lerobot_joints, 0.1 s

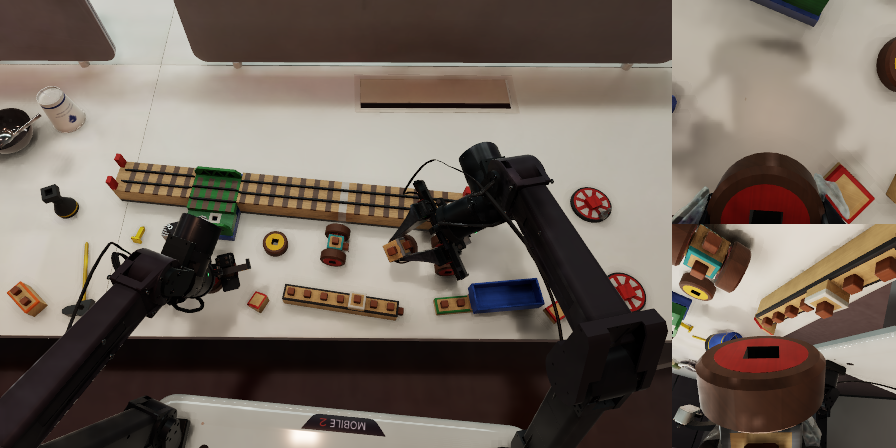R joints 16 109 97 -75 -48 72, 320 -78 172, -19 72 -66, -85 -46 -25, 31. L joints -17 69 53 -54 -10 -34, 260 255 106, 32 6 -94, 31 -95 5, 51. Camera 15 5 878, 43 4 -90, 8 -100 0
{"right_j1.pos": 16.3, "right_j2.pos": 108.5, "right_j3.pos": 96.6, "right_j4.pos": -74.9, "right_j5.pos": -48.2, "right_j6.pos": 72.0, "right_grip.pos": 35, "left_j1.pos": -16.8, "left_j2.pos": 69.1, "left_j3.pos": 53.1, "left_j4.pos": -53.8, "left_j5.pos": -10.3, "left_j6.pos": -33.7, "left_grip.pos": 58}

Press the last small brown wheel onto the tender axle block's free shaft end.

{"right_j1.pos": 16.3, "right_j2.pos": 108.5, "right_j3.pos": 96.6, "right_j4.pos": -74.9, "right_j5.pos": -48.2, "right_j6.pos": 72.0, "right_grip.pos": 0, "left_j1.pos": -21.7, "left_j2.pos": 69.3, "left_j3.pos": 57.6, "left_j4.pos": -54.3, "left_j5.pos": -10.1, "left_j6.pos": -27.7, "left_grip.pos": 12}
